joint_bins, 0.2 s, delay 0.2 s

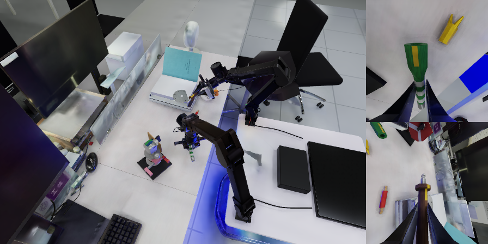R joints -7 67 39 -2 -37 -83, 355 -250 166, 75 49 -45, 58 -15 80, 18. L joints -40 117 93 -63 -4 24, 311 53 50, 1 1 -100, -89 -45 -2, 18. Camera 201 627 1023, 16 -60 -79, -97 -26 0

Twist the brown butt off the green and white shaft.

127 127 128 128 129 128 0 128 129 124 134 128 129 0
